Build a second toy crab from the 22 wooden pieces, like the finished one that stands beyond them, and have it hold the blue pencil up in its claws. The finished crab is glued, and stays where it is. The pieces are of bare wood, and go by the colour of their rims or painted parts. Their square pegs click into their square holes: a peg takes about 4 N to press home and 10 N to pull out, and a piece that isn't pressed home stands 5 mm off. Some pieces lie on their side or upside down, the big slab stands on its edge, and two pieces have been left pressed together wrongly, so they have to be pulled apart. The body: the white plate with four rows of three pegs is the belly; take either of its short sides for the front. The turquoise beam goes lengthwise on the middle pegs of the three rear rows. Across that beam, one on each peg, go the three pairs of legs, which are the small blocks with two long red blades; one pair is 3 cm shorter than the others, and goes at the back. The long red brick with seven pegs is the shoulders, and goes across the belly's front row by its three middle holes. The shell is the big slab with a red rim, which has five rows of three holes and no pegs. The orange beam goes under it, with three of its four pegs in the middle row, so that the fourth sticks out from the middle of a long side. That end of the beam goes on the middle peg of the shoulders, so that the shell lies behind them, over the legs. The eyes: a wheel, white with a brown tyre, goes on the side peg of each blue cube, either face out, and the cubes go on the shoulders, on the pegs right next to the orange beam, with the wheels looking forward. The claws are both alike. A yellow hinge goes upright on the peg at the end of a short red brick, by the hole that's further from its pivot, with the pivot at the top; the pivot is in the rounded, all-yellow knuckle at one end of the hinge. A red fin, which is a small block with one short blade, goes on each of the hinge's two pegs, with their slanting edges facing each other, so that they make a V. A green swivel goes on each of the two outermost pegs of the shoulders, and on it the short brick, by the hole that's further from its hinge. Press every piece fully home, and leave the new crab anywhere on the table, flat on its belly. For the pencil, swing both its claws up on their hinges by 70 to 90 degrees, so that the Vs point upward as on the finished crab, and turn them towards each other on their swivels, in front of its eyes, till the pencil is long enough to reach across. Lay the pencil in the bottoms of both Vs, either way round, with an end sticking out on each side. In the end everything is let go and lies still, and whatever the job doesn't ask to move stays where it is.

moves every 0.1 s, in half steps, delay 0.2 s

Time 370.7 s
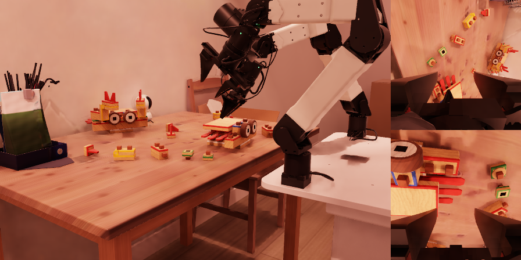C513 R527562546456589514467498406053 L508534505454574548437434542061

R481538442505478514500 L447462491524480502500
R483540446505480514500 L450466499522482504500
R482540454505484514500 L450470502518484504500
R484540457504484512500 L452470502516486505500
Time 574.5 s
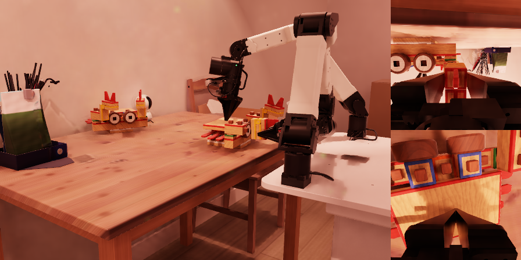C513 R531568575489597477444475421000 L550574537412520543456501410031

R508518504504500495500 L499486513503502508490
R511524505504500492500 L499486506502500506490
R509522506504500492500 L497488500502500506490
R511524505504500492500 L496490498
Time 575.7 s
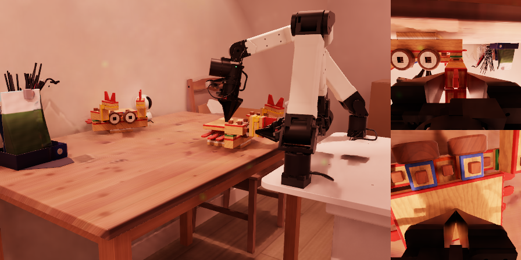C513 R531568575490597477444475421000 L549572540413516546453502412031

R512528506506498491500
R512526506506500491500
R512526506506500491500
R512526506506500491500
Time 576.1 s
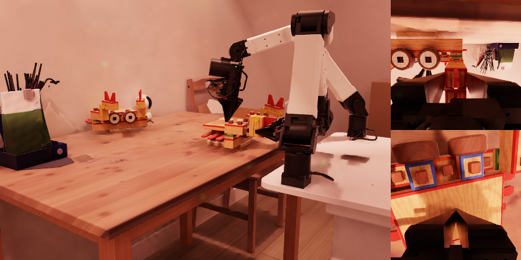C513 R531568575490597477443475421000 L549572540413516546453502412031

R512526506504500492500
R512526506504498492500
R512526506506498491500
R512526506506500491500
R512528506504500492500
R512526506504500492500
R512526506504500492500 L496500501
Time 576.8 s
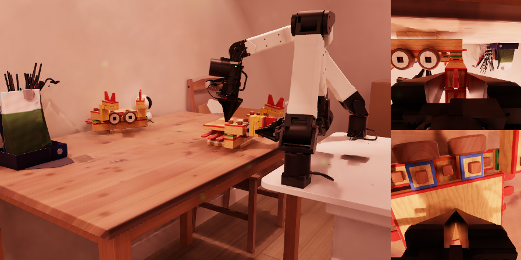C513 R531568575490597477443476421000 L549572540413516546453502412031

R512526506506500491500 L494500502500500497490
R512528506506498491500 L496498505
R512526506504500492500 L497500507
R512526506504500492500 L498502504
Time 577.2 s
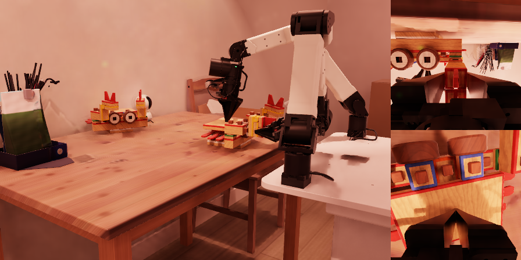C513 R531568575490597477443476421000 L549572540413515546454503411031

R512526506506500491500 L498502504
R512526506506498491500 L498504504
R512526506504500492500 L499504506
R512526506504500492500 L499504506
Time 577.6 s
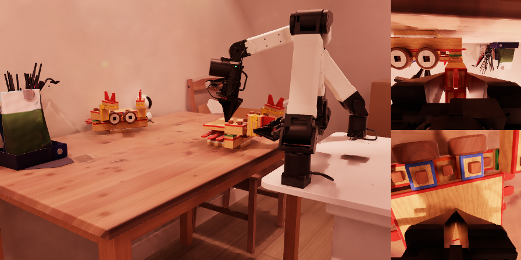C513 R531568575490597477443476421000 L548572540413515546454502411031

R512526506504500492500 L499504506
R512528506506498491500 L499504506
R512526506506498491500 L499502506
R512526506504500492500 L499502506
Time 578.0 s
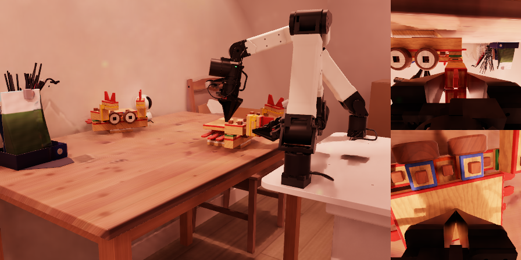C513 R531568575490597477443475421000 L547572540413515546454502411031

R512526506504500492500 L501502504
R512528506506500491500 L501502504
R512526506506500491500 L500504503
R512526506506500491500 L500502503
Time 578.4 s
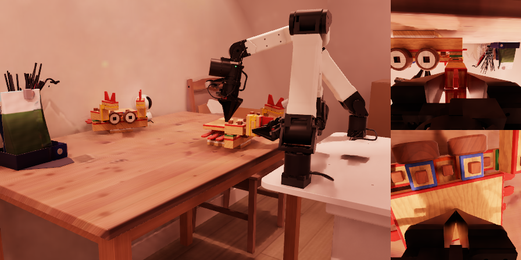C513 R531568575490597477443475421000 L547572541413515547453502412031

R512526506504500492500
R512528506504498492500
R512526506504498492500
R512526506506500491500
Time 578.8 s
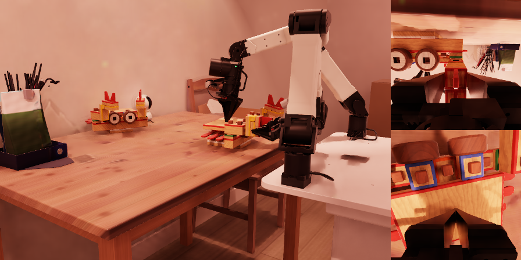C513 R531568575490597477443475421000 L547572541413517546453502412031

R512526506506500491500
R512528506504500492500
R512526506504500492500
R512526506504498492500
R517526503505498489500 L492500503501498502490
R522526499503498488500 L486498505
R525526497502498486500 L485498506
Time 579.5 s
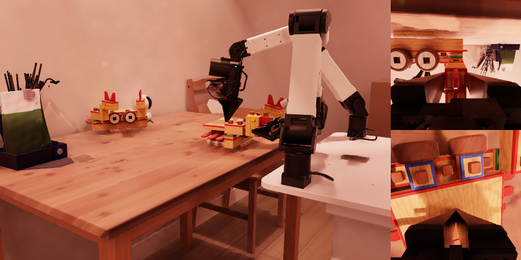C513 R531568575490597477443475421000 L547572541413517547453503412031

R530526493501498484500 L485496506501498502490
R528526494501498484500 L488496504
R528526494501496484500 L494498502
R522526499502498489500 L500500500
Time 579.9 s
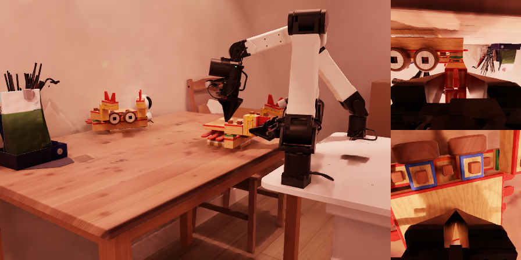C513 R531568575490597477443475421000 L544572542413516546453503412031

R517526503503498490500 L503500500
R511524505504500492500 L504500499500500500490
R509524506505500494500 L506502498
R509524506505500494500 L509502496
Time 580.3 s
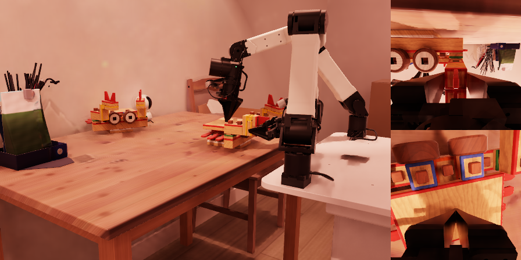C513 R531568575489597477444475421000 L545572542413516546454502411031

R509524506504498492500 L513500493
R512524506504498492500 L511500492
R512524506506500491500 L506498495
R510524507507500493500 L503496498
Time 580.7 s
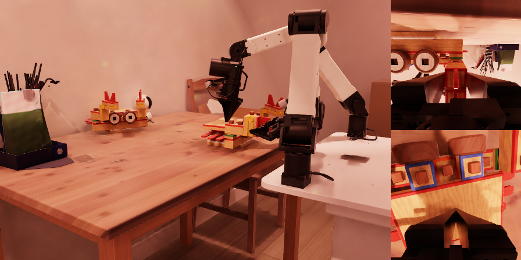C513 R531568575490597477444475421000 L546573542413517545454502411031

R511524509507500493500 L503496498
R511524509507500493500 L503496498
R511524509507500493500 L502496496
R511526509507500493500 L500496497
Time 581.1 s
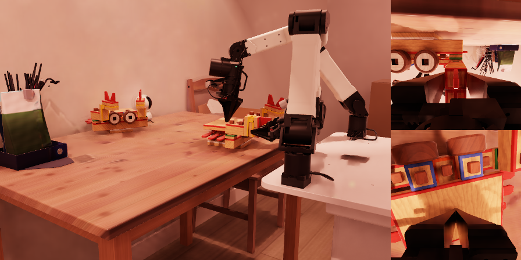C513 R531568575490597476444475421000 L546573541413518546454502411031

R511524509507500493500 L500496500
R510524510507500493500 L500496500
R510524510507500493500
R511524509507500493500
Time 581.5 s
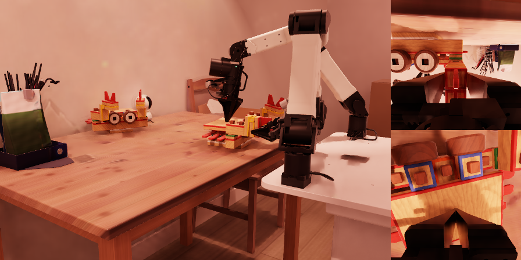C513 R531568575490597476444475421000 L546573541413517546454502411031

R510526510507500493500
R510524510507500493500
R510524510507500493500
R510524510507500493500 L497498500
R511526509507500493500 L496498501
R510524510507500493500 L501496502493496487490
R510524510507500493500 L508498501486492473490
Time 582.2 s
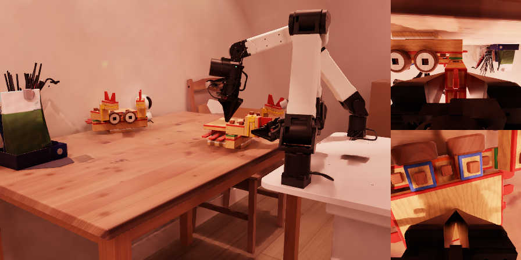C513 R531568575490597476444475421000 L546573541413517546454502411031

R510524510507500493500 L515502497482492461490
R509524509507500493500 L514508492481490457490
R509524509507500493500 L515508494481490457490
R509524509507500493500 L515506494481490457490
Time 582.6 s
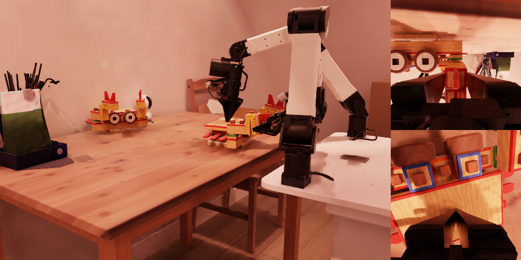C513 R531568575490597476444475421000 L549571542415536539459501409031

R509526509505500494500 L515504497481488457490
R509524509505500494500 L515504497480488455490
R509524509505500494500 L518504497482488454490
R509524509507500493500 L518502497484490455490
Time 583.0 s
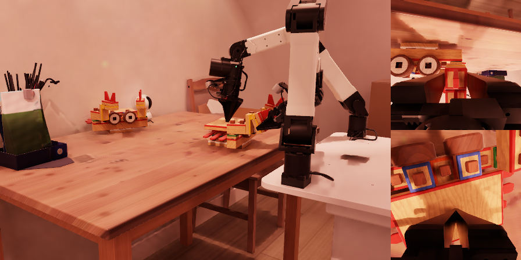C513 R531568575490597476444475421000 L552570542424559529465501406031

R509524509507500493500 L519500499484490455490
R509524509505500494500 L517500500483490453490
R509524509505500494500 L517498500485490452490
R507524510505500494500 L517498500486490453490
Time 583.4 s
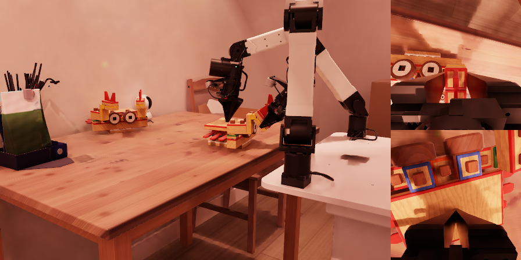C513 R531568575490597476444475421000 L555568542438576519471501404031

R509524509507500493500 L517498500486490453490
R509524509507500493500 L516496501486492453490
R509524509505500494500 L516496501488492452490
R509524509505500494500 L514494502488492452490
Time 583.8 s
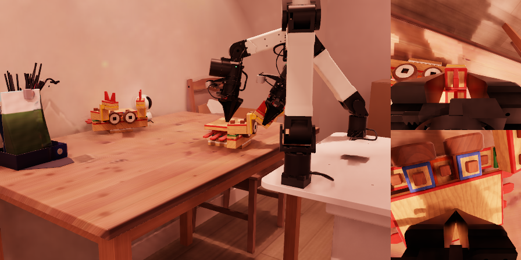C513 R531568575490597476444475421000 L557566544459591510478501402031

R509524509505500494500 L512494503488490452490
R509524509505500494500 L512494503490490453490
R507524510505500494500 L511492505490492453490
R509524509505500494500 L508492504490492453490
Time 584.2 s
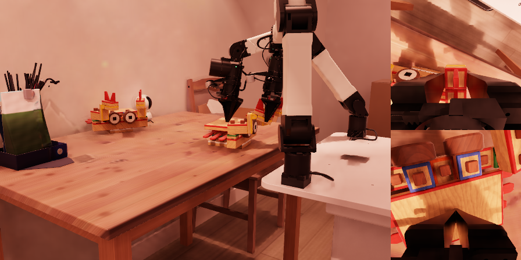C513 R531568575490597476444475421000 L560563545487599502486500401031

R509524509507500493500 L507496500494494467490
R509524509507500493500 L506500498498498484490
R509524509505500494500 L502502499500498493516
R507524510505500494500 L502502499500498493516
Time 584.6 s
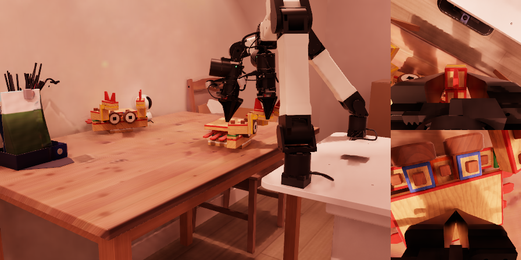C513 R531568575490597476444475421000 L560561546505600499489499401031

R509524509505500494500 L504502499499500491510
R509524509505500494500 L513502498499500488500
R507524510505500494500 L513502498499500491500
R509524509507500493500 L509500499498500494500
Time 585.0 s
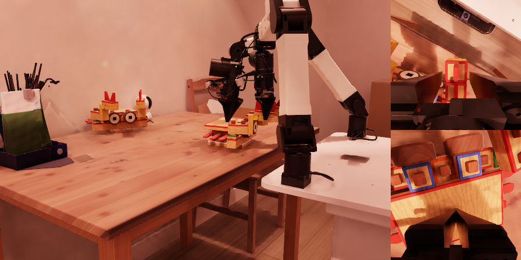C513 R531568575490597476444475421000 L559561547504600499490499400045

R509524509507500493500 L506500498
R509524509505500494500
R507524510505500494500
R507526510505500494500
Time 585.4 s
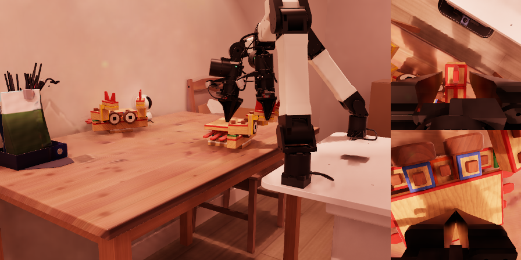C513 R531568575490597476443475421000 L560561546507600498490499400045

R509524509505500494500
R509524509505500494500
R507524510505500494500
R509524509507500493500
R509524509505500494500
R509524509505500494500
R509524509505500494500
R509524509505500494500
R509524509505500494500
R504516509505500496500 L496470501
R500508507504500499500 L493440500
R500508507 L495450496
R497502507504500499500 L483454490502496499500
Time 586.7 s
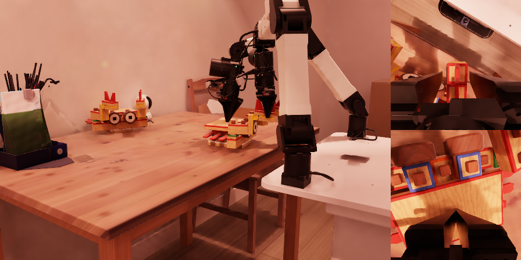C513 R531568575490597476444475421000 L560558547508600499490499400045

R495496504504500502500 L471444491507494500500
R494492505502498503500 L469442495510494500500
R497476512504500505500 L457462492513490501500
R501460522 L439478487517486500500
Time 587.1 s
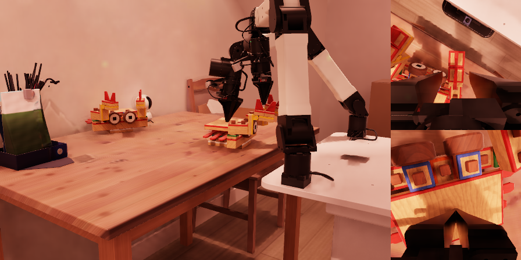C513 R531568575490597477444475421000 L556547547508600502493503400045

R506454525504502502500 L434482491521486502500
R511468546506506501500 L438482493524486505500
R518484566508508501500 L439482490524486505500
R520492582510510500500 L436480487524486505500
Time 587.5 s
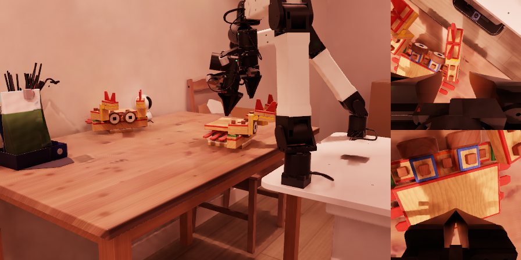C513 R531563578488597478442475422000 L545543544507599513503512401045

R517492582511510502530 L437480484523486508500
R516496577511510502530 L438480483524486510500
R515496578510510503521 L439478480525486511500
R508496551507504503500 L460484489516492508500
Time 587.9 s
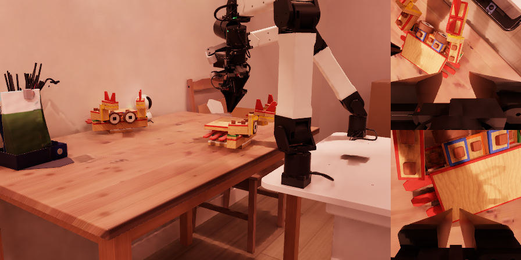C513 R535562592488598483436479426018 L533540540501596526513526404045

R508496551507504503500 L463484487514494509500
R513498559508506501500 L454482477518490512500
R517498579508510501500 L442476471521486515500
R510496555508506501500 L463482487515492511500
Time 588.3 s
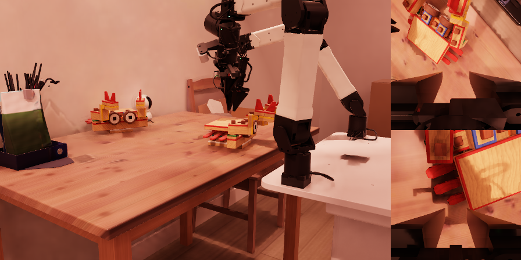C513 R538563604487598488432482429030 L522537535493593537520538410045

R509498550508504501500 L465484483514494512500
R513500559508506501500 L457480472516490515500
R517502579510510500500 L446474463520486520500
R510498555508506501500 L467482482513492515500
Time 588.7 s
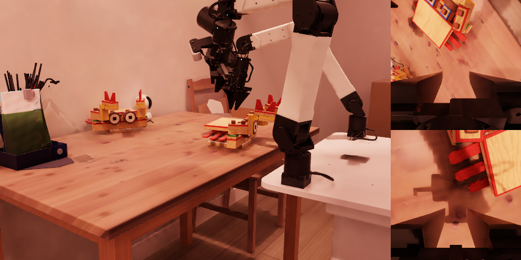C513 R540564613487599492429485432030 L516534531485589543523546414045

R508500549507504500500 L469482481513494515500
R512504561507506500500 L462480468513490518500
R517508579509508499500 L454474457514486522500
R511504553507504500500 L471480477512492516500
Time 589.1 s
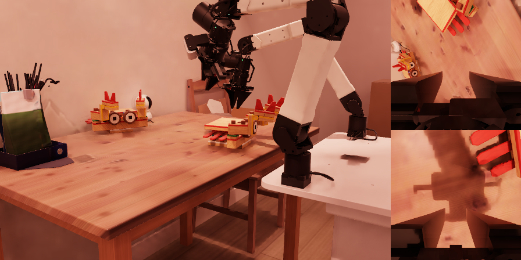C513 R542564624487599496425487435030 L509532524474584548526554420045

R509504550507504500500 L474480477510494517500
R510508562509506499500 L470478465511492522500
R516512580510510497500 L462472454512488526500
R511506553508506497500 L474478474508492519500
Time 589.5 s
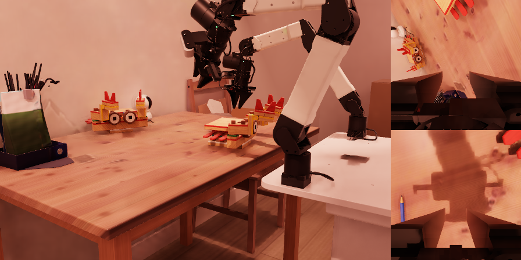C513 R545566635487599500422490439030 L503529517462578551526561426045

R509506550506504498500 L479480478507494517500
R512510561506506498500 L478480469507492520500
R521514576506510495500 L473476460508490524500
R515508551506506495500 L481480477506494518500
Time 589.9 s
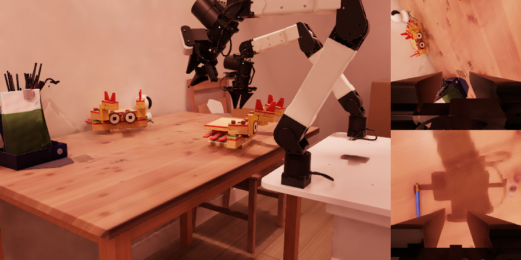C513 R547569648489599505418494444030 L497527509450570550525568431045

R513510545506504495500 L492484496503500510500
R512512548505504496500 L497490502502502506500
R517514557506506495500 L497492502
R516510550506506495500 L498490504502502506500
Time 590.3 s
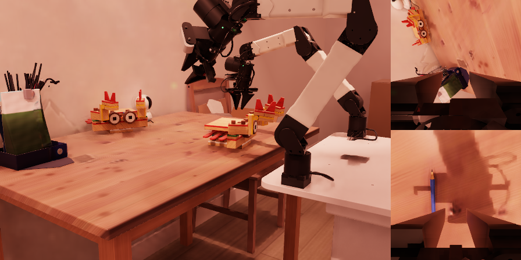C513 R549571656491599508415497447030 L495525505444567549524570433045

R508504529 L498490504502502506500
R506508523 L497494502
R505512521502502499500 L498496501
R507514520
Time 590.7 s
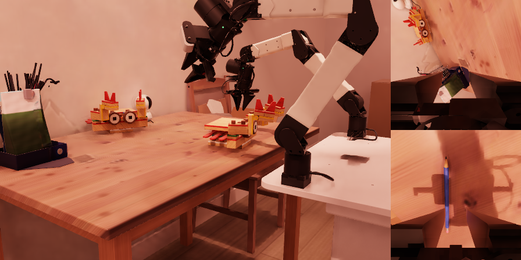C513 R551573664493599511413499450030 L495525506443565550522571433045

R504510519
R501508519504500499500
R501508519
R503508518503502498500
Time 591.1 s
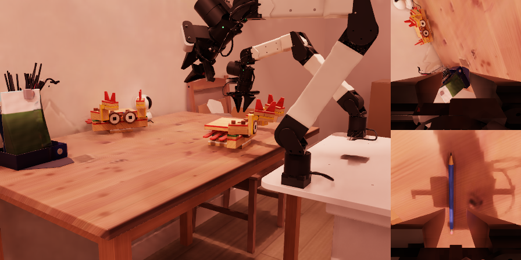C513 R552576667494599511413500451030 L495524506443565550522571433045

R503506518
R503504510
R504500505
R504498505
